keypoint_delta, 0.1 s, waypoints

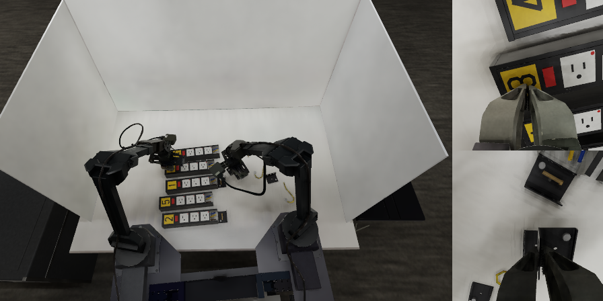R 17 999 458, 1 100 -2, -55 2 84, 1. L -279 1015 480, 0 100 -2, 99 -1 -15, 0. Camera 1071, -2 87 49, 100 2 0

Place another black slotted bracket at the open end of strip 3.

R470514542506500514498499490 L497501504501501505501501505
